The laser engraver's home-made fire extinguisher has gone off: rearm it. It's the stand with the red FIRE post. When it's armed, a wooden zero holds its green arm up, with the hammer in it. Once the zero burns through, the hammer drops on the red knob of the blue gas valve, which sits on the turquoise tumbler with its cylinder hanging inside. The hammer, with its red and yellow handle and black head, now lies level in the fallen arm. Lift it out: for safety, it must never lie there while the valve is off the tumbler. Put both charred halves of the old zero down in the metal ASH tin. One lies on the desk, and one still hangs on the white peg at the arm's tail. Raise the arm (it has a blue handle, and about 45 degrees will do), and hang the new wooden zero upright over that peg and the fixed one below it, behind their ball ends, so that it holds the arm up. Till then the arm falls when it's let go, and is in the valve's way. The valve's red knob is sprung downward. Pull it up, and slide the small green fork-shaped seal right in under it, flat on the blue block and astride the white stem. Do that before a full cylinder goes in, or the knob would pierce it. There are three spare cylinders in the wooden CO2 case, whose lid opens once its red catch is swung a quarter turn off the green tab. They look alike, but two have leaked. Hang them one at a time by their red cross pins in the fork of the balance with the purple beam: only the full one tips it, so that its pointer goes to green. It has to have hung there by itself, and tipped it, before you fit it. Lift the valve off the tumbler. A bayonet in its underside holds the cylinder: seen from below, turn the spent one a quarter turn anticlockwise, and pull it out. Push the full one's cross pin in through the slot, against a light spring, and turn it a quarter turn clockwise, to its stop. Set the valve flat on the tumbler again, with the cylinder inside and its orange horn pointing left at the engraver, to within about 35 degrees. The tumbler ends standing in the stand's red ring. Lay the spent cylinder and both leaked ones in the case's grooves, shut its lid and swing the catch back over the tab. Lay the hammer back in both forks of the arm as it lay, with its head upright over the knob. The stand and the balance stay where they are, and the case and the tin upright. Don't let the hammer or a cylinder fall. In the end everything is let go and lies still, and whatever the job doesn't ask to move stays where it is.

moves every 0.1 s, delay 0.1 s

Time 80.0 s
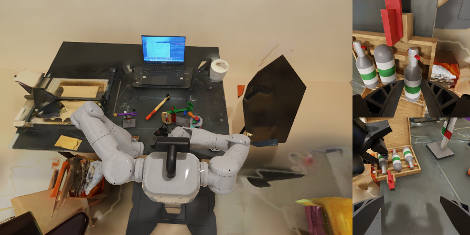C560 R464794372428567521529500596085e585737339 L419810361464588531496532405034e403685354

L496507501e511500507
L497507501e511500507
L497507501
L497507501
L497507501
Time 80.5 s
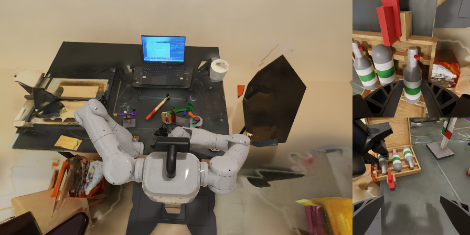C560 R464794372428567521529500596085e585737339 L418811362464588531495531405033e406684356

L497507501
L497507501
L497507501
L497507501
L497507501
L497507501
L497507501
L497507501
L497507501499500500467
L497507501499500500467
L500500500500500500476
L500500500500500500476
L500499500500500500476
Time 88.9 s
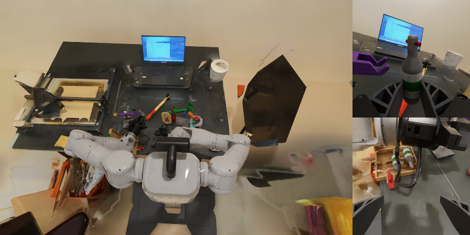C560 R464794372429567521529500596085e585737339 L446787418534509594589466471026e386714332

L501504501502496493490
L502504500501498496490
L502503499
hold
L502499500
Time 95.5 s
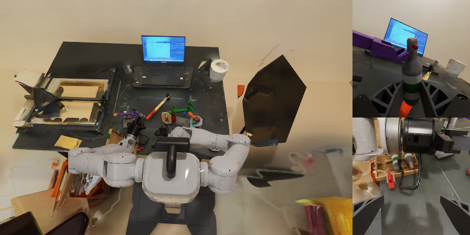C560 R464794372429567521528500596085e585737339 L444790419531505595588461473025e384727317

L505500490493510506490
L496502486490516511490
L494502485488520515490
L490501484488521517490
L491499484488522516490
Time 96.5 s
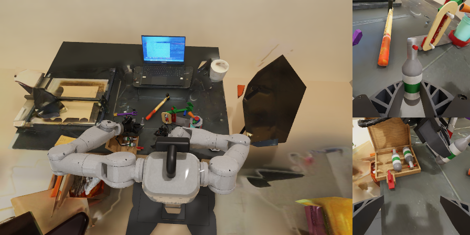C560 R464794372429567521529500596085e585737339 L443795399566565539566475429025e377708312

L493499486490523516490
L493500484490523517490
L491501483491522518490
L489502480492522519490e509509518
L485503477493523520490e508507516
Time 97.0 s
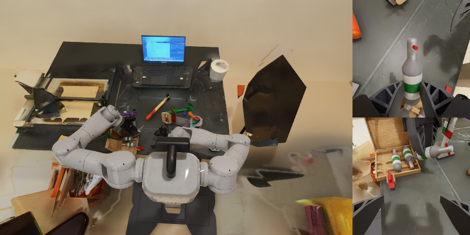C560 R464794372429567521529500596085e585737339 L436798387547588497541475412025e379709320

L482505472497522520490
L476505469501522522490
L471505467502521522490
L470505467503520521490
L475504471503517518490
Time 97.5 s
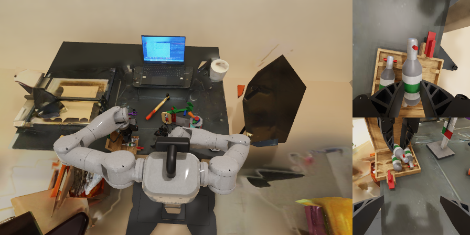C560 R464794372429567521528500596085e585737339 L424801371503599483512483402025e380708322

L480503475502514514490
L486502484501509509490
L491501488501506506490
L496500495501503503490
L499500497
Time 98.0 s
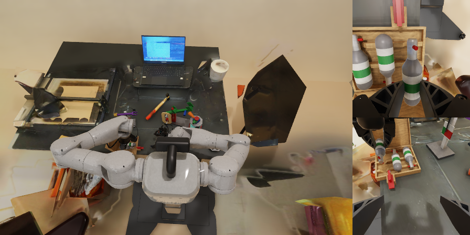C560 R464794372429567521528500596085e585737339 L416802362480597488496486401025e378706319

hold
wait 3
L500508500
L501516500
L502520497499499499490
L503520497
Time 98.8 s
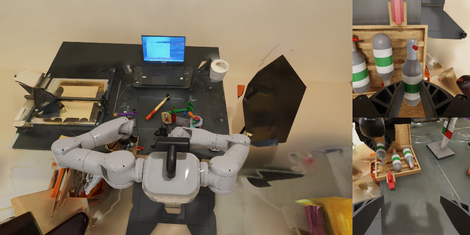C560 R464794372429567521528500596085e585737339 L415806362480597488496487401025e379707320

L501516498
L502513498
L502507499
L502503499
L502501499
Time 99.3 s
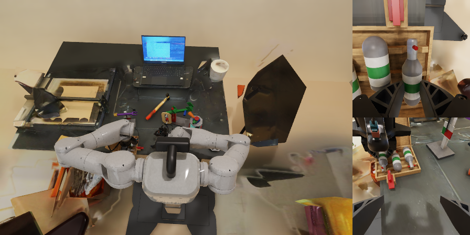C560 R464794372429567521528500596085e585737339 L415812361481597487497486401025e379710321

L502501499
L502501499
L502501500
L502501500
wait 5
L500500500500500500514
L500500500500500500506
hold
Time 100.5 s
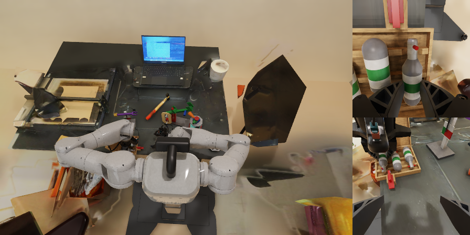C560 R464794372429567521528500596085e585737339 L416812361481597487497486401030e380710321

hold
hold
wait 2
L501493500
L503487501
L503481504
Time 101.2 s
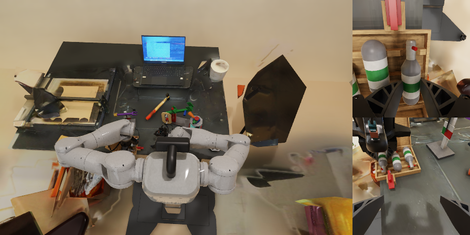C560 R464794372429567521528500596085e585737339 L416811361481597486497485401031e379710321

L503478505
L502482505
L501488505
L499494503
L499497502
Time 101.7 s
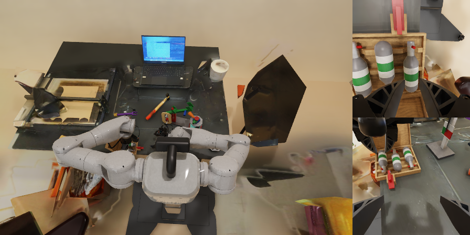C560 R464794372429567521528500596085e585737339 L418804362481597486497486401031e379707321

L499498501
hold
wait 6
Le501487507
Le503474514
L499496506e505468518
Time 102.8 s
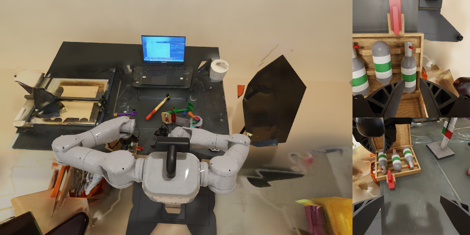C560 R464794372429567521528500596085e585737339 L418804361481597485497484401031e379704322

L499494510e508467519
L499495508e510468519
L499496508e512469519
L499496506e514469519
L498497505e516470519
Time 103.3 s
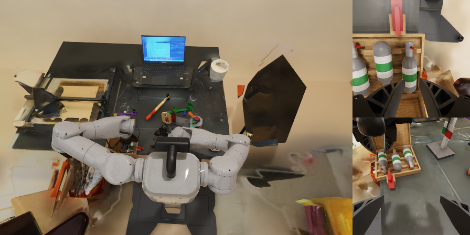C560 R464794372429567521528500596085e585737339 L418804361482597486498485401031e383689332

L498497505e519471519
L498498503e518475517
L498498503
L498499502
hold
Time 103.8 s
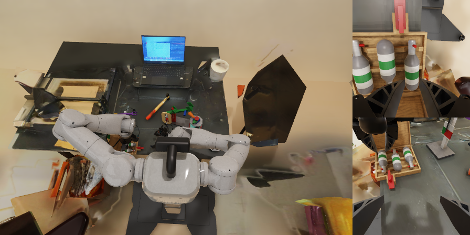C560 R464794372429567521528500596085e585737339 L418803362481597487497486401031e389679338

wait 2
L500500502505501497500
L501500504510502494500
L502500504513501490500
L503500506516501488500
L504500507515500485500
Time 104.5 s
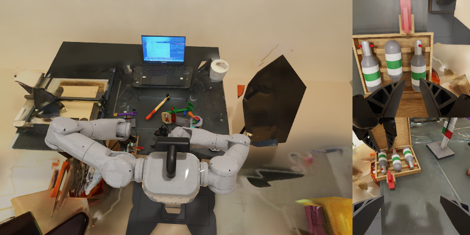C560 R464794372429567521528500596085e586737339 L417803365489599503493502400031e383680328

L506499508512500483500
R510500498 L504498513508500481500
R520500495 L502497515504500480500
R537501492 L496497515497500482500
R548501489500499499500 L496499511491501482500
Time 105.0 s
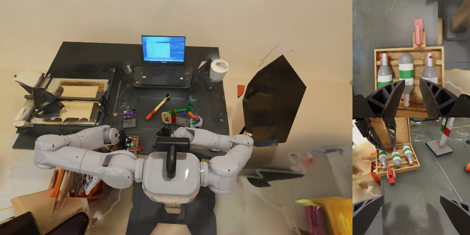C560 R470794371428566521528500596085e590735336 L420804368523596516495518402031e377684311

R548501491 L498500510492500485500
R541500492 L499503505493499490500
R528500494 L502502503494500492500
R519501496 L503501504496499492500
R508499498 L505499506499498495500
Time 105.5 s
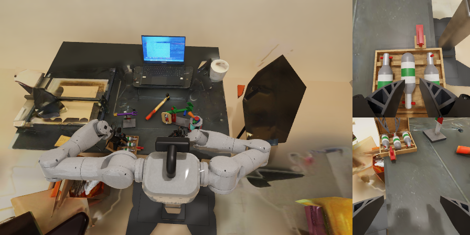C560 R489794367429567520528500596085e604727326 L419804370543590502495505400031e375701303

R503500499 L502498505
L501500501
hold
hold
hold
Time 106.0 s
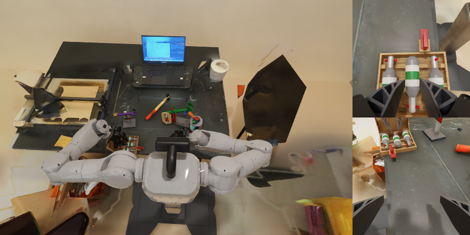C560 R491794367429567521528500596085e605726325 L420803372545589503496505400031e375708301

hold
L504508499
L508515500
L512516501
L511514503
L509512502
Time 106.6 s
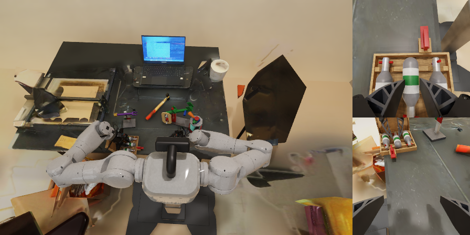C560 R491794367429567521528500596085e605726325 L422809371545589502496505400031e377715300

L507510501
L505506500
L504504497
L500500500
L500500500500500500500
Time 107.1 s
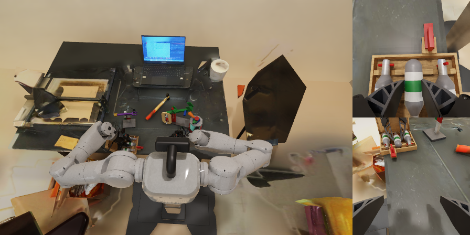C560 R490794367429567521528500596085e605726325 L424811372545589503496505400031e378719300

hold
hold
hold
hold
L499500499500500500470
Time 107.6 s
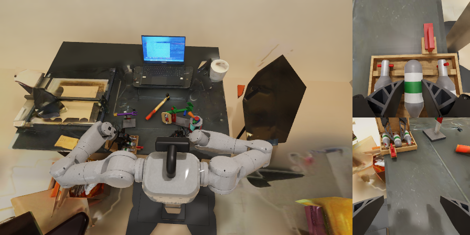C560 R491794367429567521528500596085e605726325 L424811372545589503496506400031e378719300

L500500500500500500470
L500500500500500500476
L501500500500500500476
L501500500500500500476
L502496500500500502490
